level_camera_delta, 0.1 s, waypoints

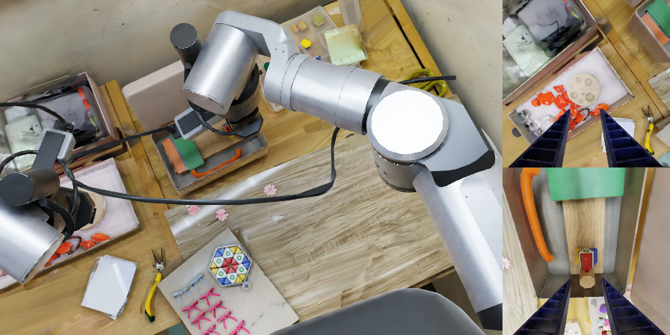R -17 908 299, 1 100 1, -44 0 90, 42. L -292 820 135, -6 95 30, 97 13 -20, 41. Camera 957, 0 97 22, 100 0 0

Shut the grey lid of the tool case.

R520461497499509499501 L527477543496528510507
